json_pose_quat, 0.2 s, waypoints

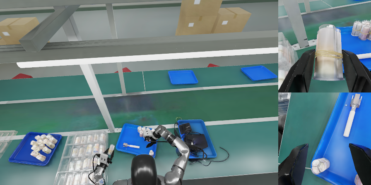R 274 -29 162, -25 64 -73, 96 11 -24, 54. L 243 233 154, 92 -34 -20, -36 -93 -5, 36. Camera -73 20 1116, 67 -2 -74, -6 -100 -3
{"right": {"position": [0.274, -0.029, 0.162], "rotation": [0.339, -0.652, -0.662, -0.150], "gripper": 0.054}, "left": {"position": [0.243, 0.233, 0.154], "rotation": [0.095, 0.758, -0.157, 0.626], "gripper": 0.036}}

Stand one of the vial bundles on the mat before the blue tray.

{"right": {"position": [0.252, -0.050, 0.134], "rotation": [0.266, -0.580, -0.757, -0.143]}, "left": {"position": [0.217, 0.310, 0.156], "rotation": [0.060, 0.820, -0.094, 0.562], "gripper": 0.020}}
